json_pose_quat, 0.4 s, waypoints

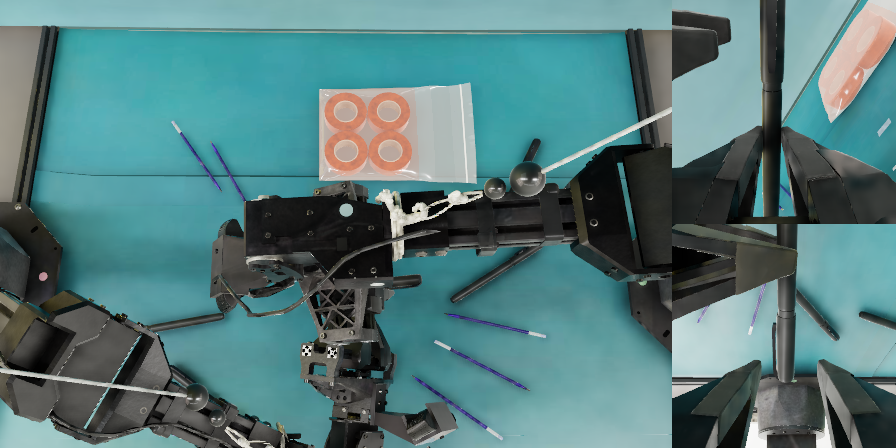R -21 -40 155, 4 -50 -87, 100 5 1, 30. L -32 -14 102, 99 -9 8, 3 -47 -88, 9. Camera -167 7 801, 30 0 -95, 1 -100 0
{"right": {"position": [-0.021, -0.040, 0.155], "rotation": [0.191, 0.666, 0.700, -0.174], "gripper": 0.030}, "left": {"position": [-0.032, -0.014, 0.102], "rotation": [0.353, -0.564, 0.375, -0.646], "gripper": 0.009}}

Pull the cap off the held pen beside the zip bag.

{"right": {"position": [-0.023, -0.060, 0.130], "rotation": [0.180, 0.673, 0.698, -0.165], "gripper": 0.029}, "left": {"gripper": 0.000}}
